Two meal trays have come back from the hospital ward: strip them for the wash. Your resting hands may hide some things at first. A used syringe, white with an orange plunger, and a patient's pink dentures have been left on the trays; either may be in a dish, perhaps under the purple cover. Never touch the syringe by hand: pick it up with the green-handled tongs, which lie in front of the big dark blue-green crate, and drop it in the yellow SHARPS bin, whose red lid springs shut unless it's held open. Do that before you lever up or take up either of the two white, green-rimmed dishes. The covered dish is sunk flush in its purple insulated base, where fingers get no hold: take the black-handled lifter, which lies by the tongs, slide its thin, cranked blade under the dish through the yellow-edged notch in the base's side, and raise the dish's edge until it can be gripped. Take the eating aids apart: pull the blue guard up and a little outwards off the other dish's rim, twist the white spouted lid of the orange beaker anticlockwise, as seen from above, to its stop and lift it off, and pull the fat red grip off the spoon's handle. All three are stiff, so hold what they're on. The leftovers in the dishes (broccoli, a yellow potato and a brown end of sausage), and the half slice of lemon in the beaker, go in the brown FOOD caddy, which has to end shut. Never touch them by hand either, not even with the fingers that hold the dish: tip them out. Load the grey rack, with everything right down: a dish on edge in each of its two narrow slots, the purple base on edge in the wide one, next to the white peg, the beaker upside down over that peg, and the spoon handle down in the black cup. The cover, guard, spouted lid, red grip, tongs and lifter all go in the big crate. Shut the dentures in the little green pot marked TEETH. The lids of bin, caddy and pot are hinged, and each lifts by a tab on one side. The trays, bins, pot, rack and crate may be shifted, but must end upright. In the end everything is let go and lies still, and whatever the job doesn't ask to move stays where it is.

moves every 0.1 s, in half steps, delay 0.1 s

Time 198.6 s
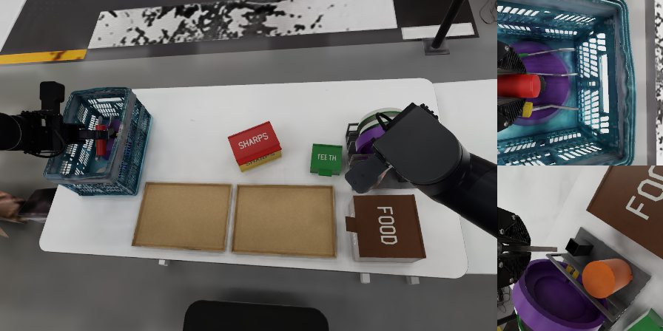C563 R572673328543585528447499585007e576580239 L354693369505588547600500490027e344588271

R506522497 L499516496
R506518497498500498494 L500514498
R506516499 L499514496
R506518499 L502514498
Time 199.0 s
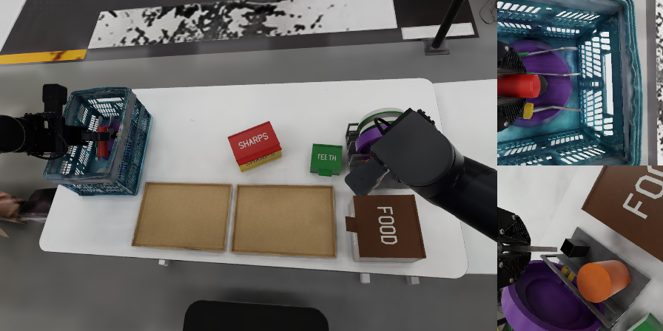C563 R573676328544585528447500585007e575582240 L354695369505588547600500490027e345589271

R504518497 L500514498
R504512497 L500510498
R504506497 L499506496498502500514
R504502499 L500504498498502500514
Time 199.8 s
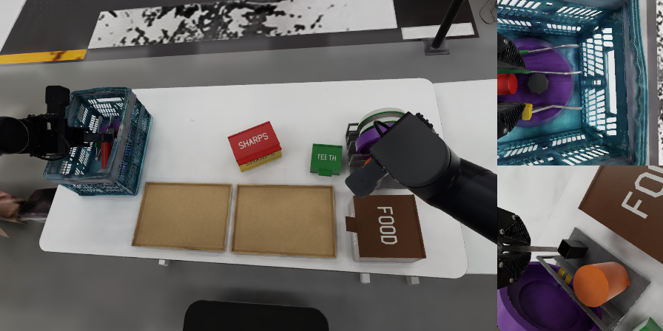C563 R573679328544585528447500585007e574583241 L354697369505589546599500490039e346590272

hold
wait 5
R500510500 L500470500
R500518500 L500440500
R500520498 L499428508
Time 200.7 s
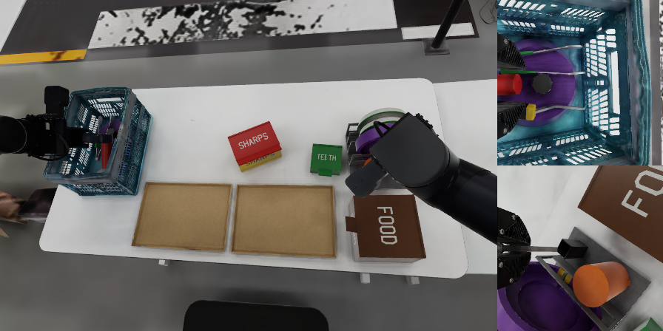C563 R573680328544585528447500585007e574583241 L354695368504589545600500490039e345588271

R500524498 L505426509
R500530500 L505424505
R500530498 L503428508
R502532498 L505428503
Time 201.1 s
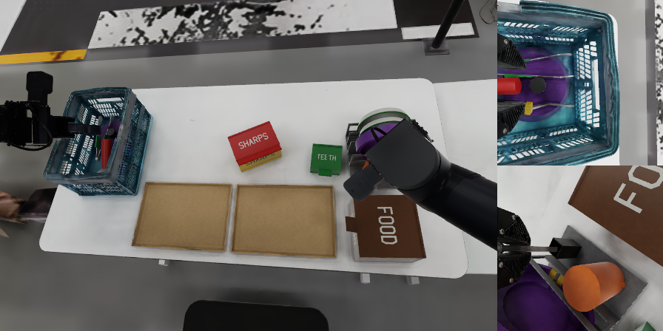C563 R573685328544586528447500585007e573585243 L353681368504589545600500490039e340581269

R502536500 L503424495500502500500
R502528498 L504436497
R502530498 L505448479498504500531
R502538500 L503454453494504501531
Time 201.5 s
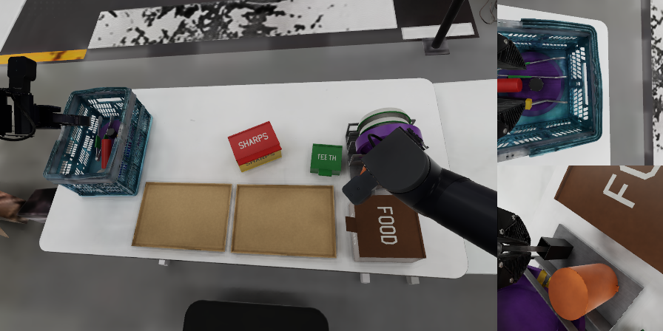C563 R573692328544585528447500585007e571588245 L354669365505590543599500489045e336576266

R499530496 L499464468496502501525
R501512496500502498536 L503476463496504501510
R502500500500502498536 L504482443492506501500
R500500500500500498530 L499482441492506501500
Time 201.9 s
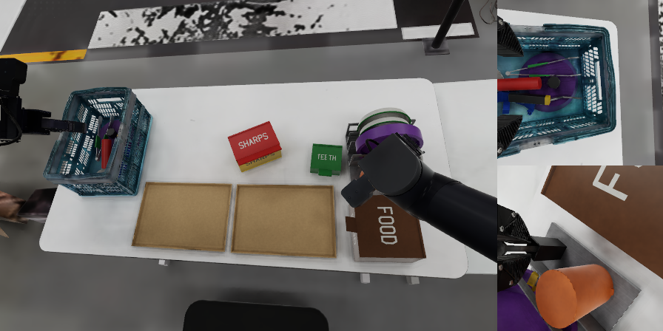C563 R573696328545585528447500585030e570590246 L353664354505592538599501487070e331573261

R500500500500500500512 L504486473
L503492495
L502496502
L500496502
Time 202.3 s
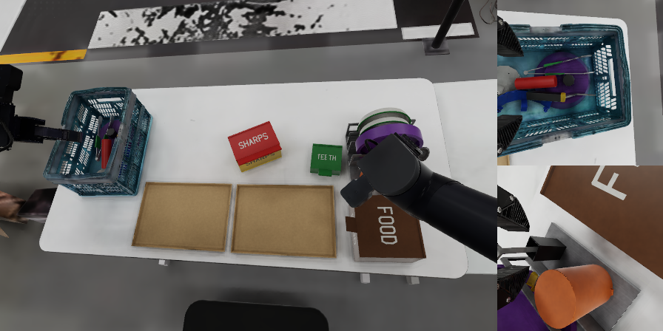C563 R573696328545585528447500585041e570590246 L354663351505593537599501485070e329572258

R489472494 L500496502
R478446485 L501496504
R474440490 L500496502
R473438492
R474436490
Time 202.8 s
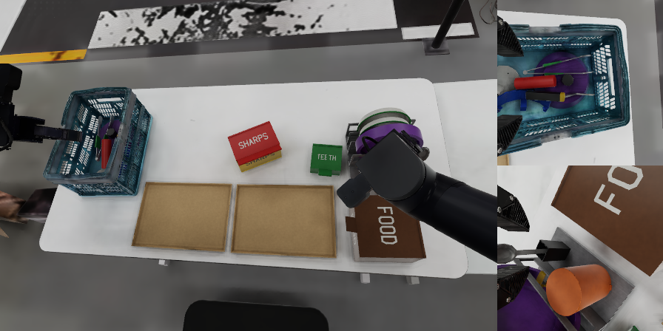C563 R570687325545585527447501585041e573587243 L354663351505593537599501485070e329572258

R477440493
R485464496
R490470497502498500529
R491470495500500500529
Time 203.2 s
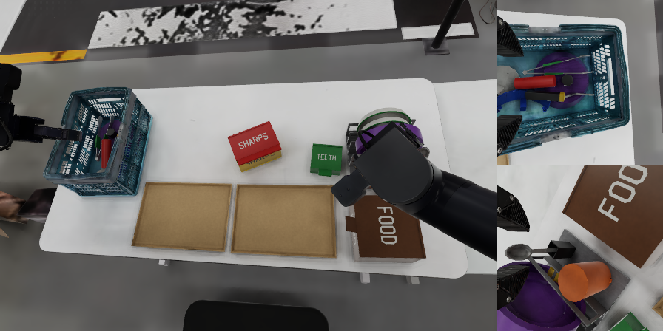C563 R566677323545585528447500585048e575583240 L354663351505593537599501485070e329572258

R490468497500500500522
R490474499500500500508
R492480499
R494482499
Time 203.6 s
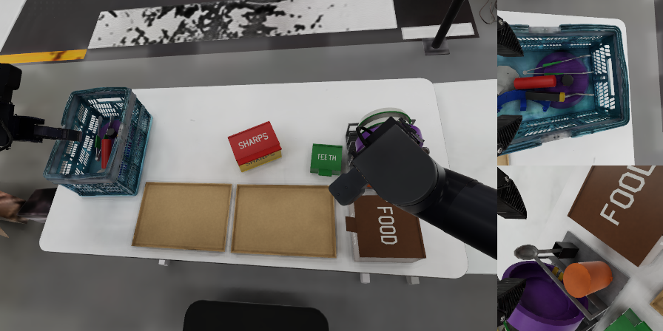C563 R565673322545585527447501585070e576581239 L354663351505593537599501485070e329572258

R495482497
R495484497
R496484499
R496488501
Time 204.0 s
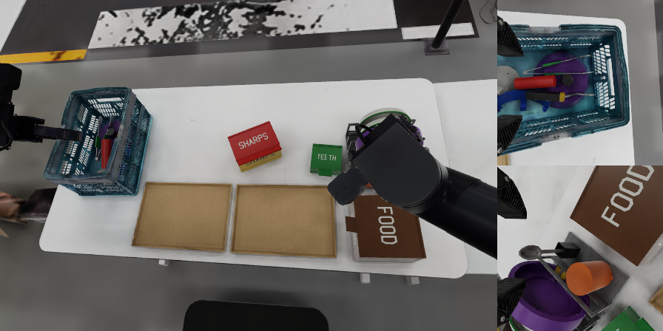C563 R564669322545585527447501585070e576580238 L354663351505593537599501485070e329572258

R498492500
hold
hold
hold
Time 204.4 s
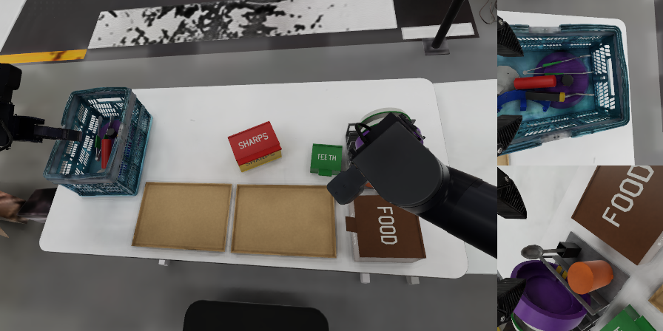C563 R564669322545585527447501585070e576580238 L354663351505593537599501485070e329572258

hold
hold
hold
hold
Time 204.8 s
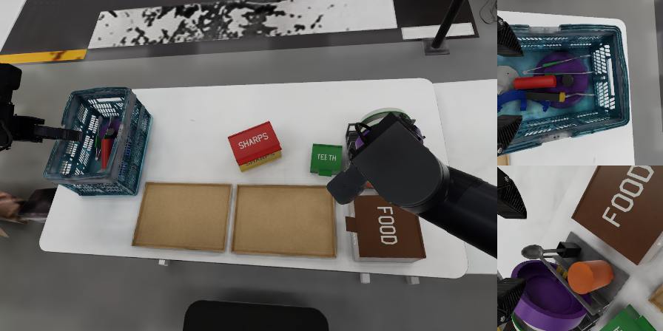C563 R564668322545585527447501585070e576580237 L354663351505593537599501485070e329572258

hold
hold
hold
hold
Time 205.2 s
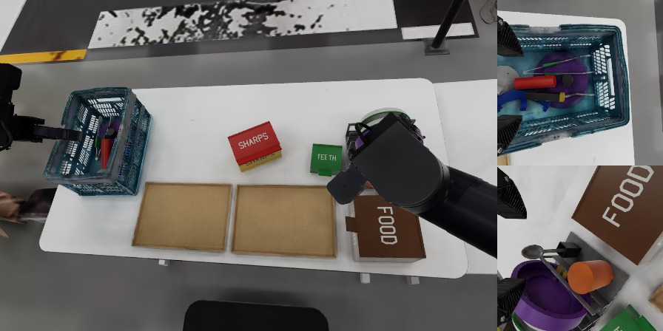C563 R564668322545585527447501585070e576580237 L354663351505593537599501485070e329572258

hold
hold
hold
hold
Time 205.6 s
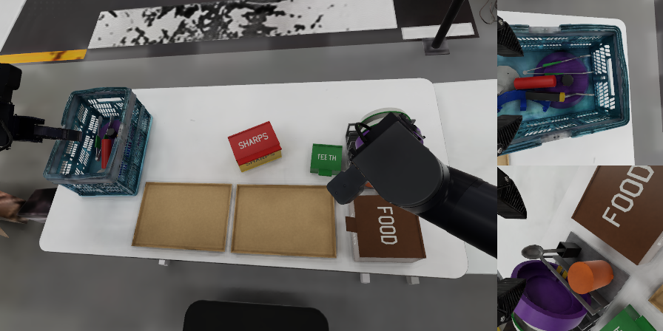C563 R564668322545585527447501585070e576580237 L354663351505593537599501485070e329572258

done
